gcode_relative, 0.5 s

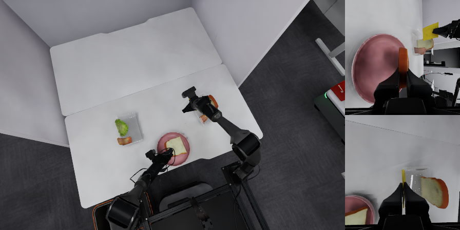R 447 -209 155, 38 -5 -92, 16 -98 12, 3. L 242 12 91, 45 -71 -54, 3 -59 80, 10. Camera 142 34 1103, 28 -11 -95, -35 -94 0

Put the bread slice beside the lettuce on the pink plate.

T1 G91 G1 X0.0 Y0.0 Z0.0 A0.0 B0.0 C0.0 S0.0
T2 G91 G1 X0.6 Y-3.1 Z-11.6 A-0.7 B0.0 C-0.5 S49.9
